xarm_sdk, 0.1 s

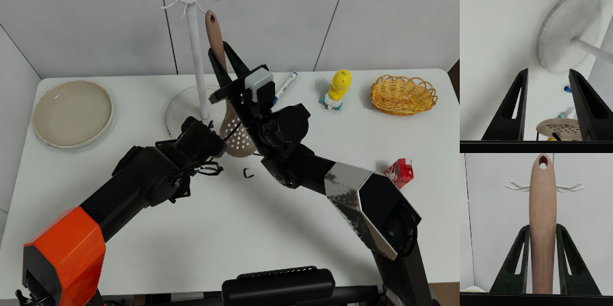R 417 59 362, 73 48 48, 55 -84 1, 21. L 283 150 187, 52 10 -85, 84 10 53, 36. Camera -18 58 854, 44 -2 -90, -3 -100 1
right.set_servo_cartesian([417.1, 58.8, 362.4, 1.3, -61.3, -148.1])
right.set_gripper_position(203)
left.set_servo_cartesian([282.5, 150.4, 186.8, 148.1, -1.9, 98.0])
left.set_gripper_position(339)

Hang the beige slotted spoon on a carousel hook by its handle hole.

right.set_servo_cartesian([420.0, 57.9, 359.5, 1.0, -61.8, -147.9])
right.set_gripper_position(0)
left.set_servo_cartesian([282.4, 150.3, 186.7, 148.1, -1.9, 98.0])
left.set_gripper_position(344)
